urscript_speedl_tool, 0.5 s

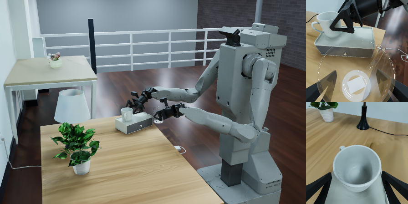R -161 779 1954, -65 42 -63, -70 0 72, 90. L 38 773 1864, -64 43 63, 70 -1 72, 70. Camera 912, 0 34 94, 100 0 0

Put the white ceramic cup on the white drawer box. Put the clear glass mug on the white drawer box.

speedl(in_tool([0.013, 0.028, -0.136, 0.00, 0.00, 0.00]), a=5) # right
rq_move(1) # right
speedl(in_tool([0.034, 0.025, 0.049, 0.05, 0.00, -0.02]), a=5) # left
rq_move(174) # left
